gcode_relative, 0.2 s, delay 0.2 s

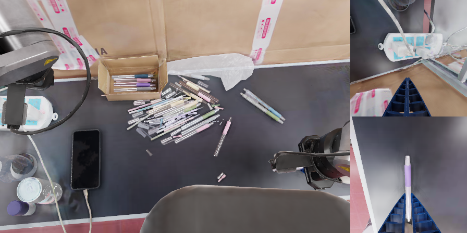R 258 -302 19, -1 -1 -100, 99 16 -1, 9. L 395 387 162, 4 44 -90, -10 89 44, 0. Camera 131 22 797, 30 1 -95, 4 -100 0

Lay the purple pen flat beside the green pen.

T1 G91 G1 X15.7 Y10.9 Z11.3 A-0.2 B0.1 C17.3 S0.0
